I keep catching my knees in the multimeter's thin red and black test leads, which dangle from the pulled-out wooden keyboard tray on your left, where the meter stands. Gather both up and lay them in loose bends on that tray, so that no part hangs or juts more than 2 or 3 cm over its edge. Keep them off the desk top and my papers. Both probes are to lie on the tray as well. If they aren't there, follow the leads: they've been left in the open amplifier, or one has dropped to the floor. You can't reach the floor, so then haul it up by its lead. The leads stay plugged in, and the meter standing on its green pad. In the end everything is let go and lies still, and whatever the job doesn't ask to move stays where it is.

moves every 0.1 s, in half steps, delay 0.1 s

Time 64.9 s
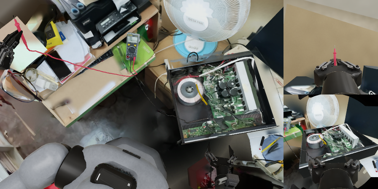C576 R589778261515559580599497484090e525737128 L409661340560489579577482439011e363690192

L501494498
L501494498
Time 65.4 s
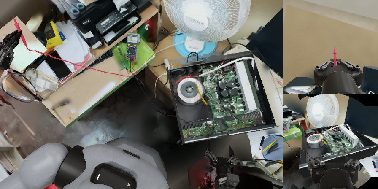C576 R589778261515559580599497484090e525737128 L408661340561489579577482438011e363691192

hold
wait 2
L494522498496498507490
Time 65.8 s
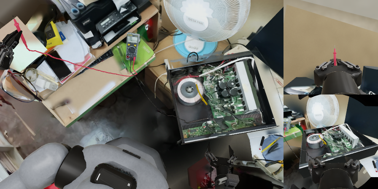C576 R589778261515559580599497484090e525737128 L409660339561489579577483438011e363691192

L489544495493496515490
L478578489489492524490
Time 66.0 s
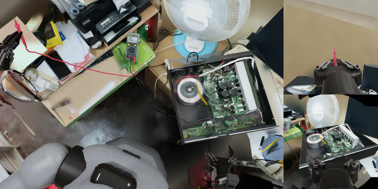C576 R589778261515559580599497484090e525737128 L408663339560492579578485439011e364690191

L473602486485490529490
L471616485480490532490
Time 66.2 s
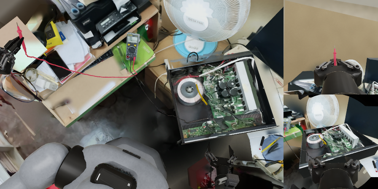C576 R589778261515559580599497484090e525737128 L405671338558501582581491442011e366688188

L471620485480492532490
L476624482480494532490
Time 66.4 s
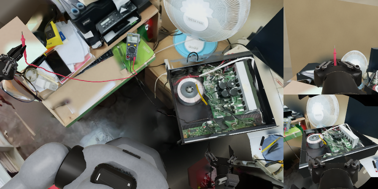C576 R589778261515559580599497484090e525737128 L402683337554513583584497446011e369686184

L483628480478494531490e524452482
L500630479477496527490e518452489
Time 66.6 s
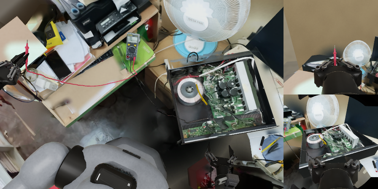C576 R589778261515559580599497484090e525737128 L399696335550525583585504448011e371682182

L513632477479498523490
L534632477480502519490
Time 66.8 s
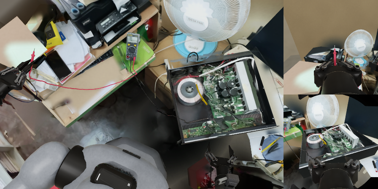C576 R589778261515559580599497484090e525737128 L399709333545536582585509449011e373678181

L548630479478504516490
L562628489477506514490
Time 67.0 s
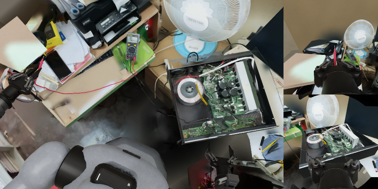C576 R589778261515559580599497484090e525737128 L401722331542545579585511448011e373676182

L566626497478506512490e446466569
L573622507478508510490e428474600
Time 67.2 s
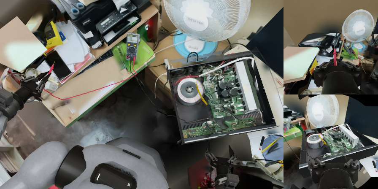C576 R589778261515559580599497484090e525737128 L407735331541552575583512446011e368673187

L575622514476508510490
L575618522477508508490
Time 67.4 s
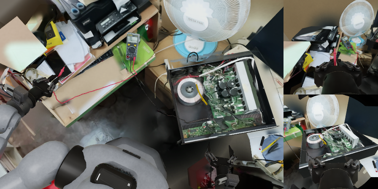C576 R589778261515559580599497484090e525737128 L413747333540560570582511444011e361672198

L573614528477508508490
L569614535476504510490e443526692
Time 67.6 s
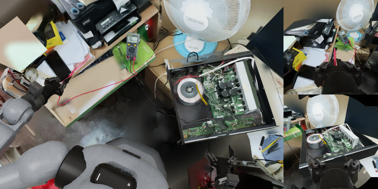C576 R589778261515559580599497484090e525737128 L422762336539568562580509440011e351675218

L565612540478504512490e464526704
L563616542476504516490
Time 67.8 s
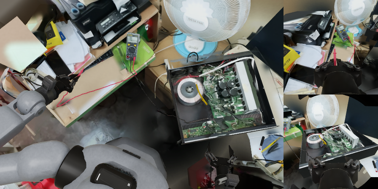C576 R589778261515559580599497484090e525737128 L427770340537572558579507440011e347677233

L556614550478502518490
L555606554482502518490
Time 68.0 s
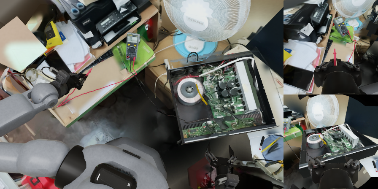C576 R589778261515559580599497484090e525737128 L434782345533579551579507438011e347682254

L548600554484500518490
L537582544487500515490
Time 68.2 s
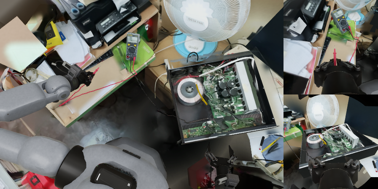C576 R589778261515559580599497484090e525737128 L439792350529584546578508438011e350687272

L530566540493500510490
L519560535493498508490
